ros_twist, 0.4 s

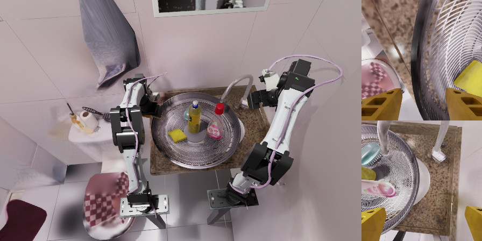R 300 -321 299, 52 7 -85, 12 -99 0, 87. L 407 139 93, 1 -24 -97, -31 -92 23, 47. Camera -171 36 930, 54 -3 -84, -8 -100 -1

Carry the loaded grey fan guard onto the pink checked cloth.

right_twist: {linear: {x: 0.000, y: 0.000, z: 0.000}, angular: {x: 0.00, y: 0.00, z: 0.00}}
right_gripper: {position: 0.088}
left_twist: {linear: {x: 0.002, y: -0.019, z: -0.072}, angular: {x: 0.00, y: 0.00, z: 0.01}}
left_gripper: {position: 0.032}
